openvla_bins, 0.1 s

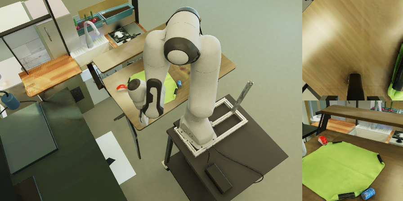R -16 75 1321, 23 53 81, 11 -85 52, 27. Camera 1203, 0 -52 -85

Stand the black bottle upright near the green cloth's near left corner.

128 128 128 128 128 128 65
